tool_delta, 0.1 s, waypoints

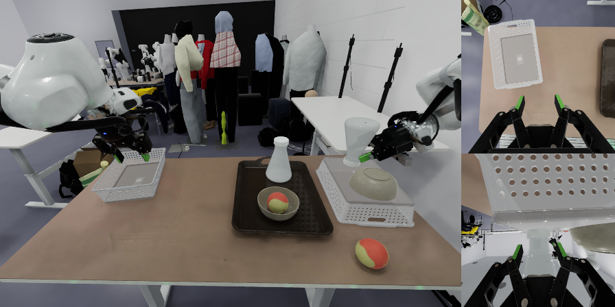R 441 377 644, -86 50 6, -7 1 -100, 78. L -310 295 528, 0 93 36, 100 0 1, 75. Camera 496, -2 48 88, 100 5 0

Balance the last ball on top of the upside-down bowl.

R499502447499501499501 L500500500500500500499
